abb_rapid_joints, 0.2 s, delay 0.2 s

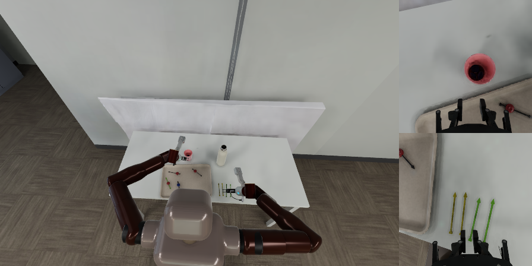R joints 25 76 -46 -121 113 39 -31, 347 -215 54, 33 35 -88, 20 -93 -30, 13. L joints -80 40 87 -92 -125 36 56, 546 131 117, 49 -10 -86, -21 -98 0, 31. Camera -118 -35 1232, 63 4 -77, 7 -100 1
T_ROB_R: MoveAbsJ [25.1,75.8,-46.4,-121.3,113.4,39.4,-31.1], vmax, fine, tool0;
T_ROB_R: g_MoveTo 12.8;
T_ROB_L: MoveAbsJ [-80.1,39.9,87.5,-92.4,-125.5,36.4,56.1], vmax, fine, tool0;
T_ROB_L: g_MoveTo 30.8;

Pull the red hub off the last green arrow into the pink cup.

T_ROB_R: MoveAbsJ [32.1,67.3,-46.6,-114.2,104.6,53.4,-21.3], vmax, fine, tool0;
T_ROB_R: g_MoveTo 12.1;
T_ROB_L: MoveAbsJ [-74.3,49.1,86.2,-106.1,-126.1,28.3,62.9], vmax, fine, tool0;
T_ROB_L: g_MoveTo 29.9;
